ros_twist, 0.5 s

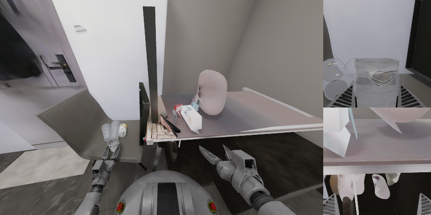R 332 -252 191, 92 2 -39, 3 -100 1, 119. L 448 373 46, 100 5 3, 5 -100 0, 64. Base. Camera 37 26 648, 84 0 -55, 0 -100 0

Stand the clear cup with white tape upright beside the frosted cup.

right_twist: {linear: {x: 0.000, y: 0.000, z: 0.000}, angular: {x: 0.00, y: 0.00, z: 0.00}}
right_gripper: {position: 0.119}
left_twist: {linear: {x: -0.002, y: -0.002, z: -0.003}, angular: {x: -0.01, y: 0.01, z: 0.00}}
left_gripper: {position: 0.088}
cmd_vel: {linear: {x: 0.000, y: 0.000}, angular: {z: 0.000}}
